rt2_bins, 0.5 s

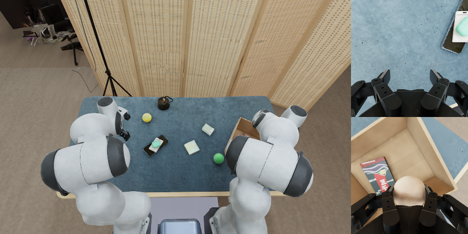R 355 -493 181, -3 -2 -100, -85 -52 4, 50. L 419 352 145, -1 0 -100, -46 -89 0, 78. Camera -136 39 1189, 56 -1 -83, 1 -100 2

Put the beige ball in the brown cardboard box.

0 126 123 80 127 128 128 224 128 128 128 128 128 128 22
